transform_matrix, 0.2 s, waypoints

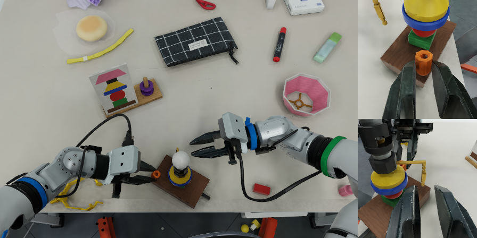R 276 -34 101, 2 97 -26, 100 -2 0, 21. L 243 66 67, -12 -84 -53, -99 15 0, 16. Camera 76 32 671, 43 -7 -90, -15 -99 0
right matrix: 0.007 1.000 0.020 0.276 0.258 -0.021 0.966 -0.034 0.966 -0.002 -0.258 0.101; gripper: 0.021
left matrix: -0.083 -0.989 -0.125 0.243 -0.526 0.150 -0.837 0.066 0.847 -0.004 -0.532 0.067; gripper: 0.016

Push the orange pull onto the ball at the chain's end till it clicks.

right matrix: 0.006 1.000 0.020 0.276 0.256 -0.021 0.966 -0.034 0.967 -0.001 -0.256 0.101; gripper: 0.020
left matrix: -0.051 -0.996 -0.075 0.265 -0.409 0.089 -0.908 0.056 0.911 -0.016 -0.412 0.075; gripper: 0.000
